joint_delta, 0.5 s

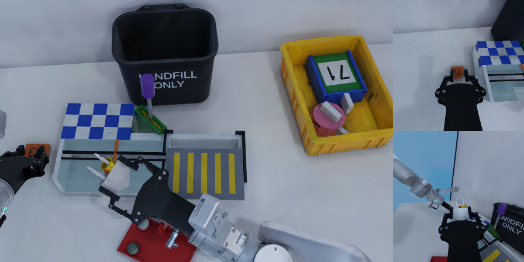R joints 54 30 -96 -79 45 -45 -9, 473 86 157, 47 84 27, 84 -52 17, 46. L joints -82 55 113 -94 -100 -1 31, 583 273 47, 81 -7 -58, -7 -100 1, 31. Camera 203 -19 744, 51 -2 -86, -4 -100 0

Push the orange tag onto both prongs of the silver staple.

R500500500500500500500454 L503494501506501498509530
